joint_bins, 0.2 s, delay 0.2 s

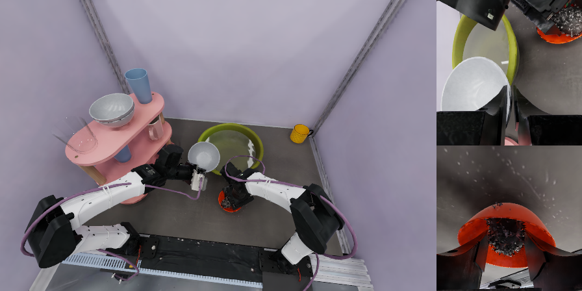R joints 44 95 59 -47 8 102, 215 -79 36, 15 -1 -99, -84 -53 -12, 51. L joints -35 72 47 -11 29 67, 277 48 172, 30 -81 -51, -76 12 -64, 7. Camera -87 -35 827, 62 4 -79, 9 -100 2

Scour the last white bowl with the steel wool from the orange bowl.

128 128 128 128 128 128 149 128 128 128 128 128 128 0
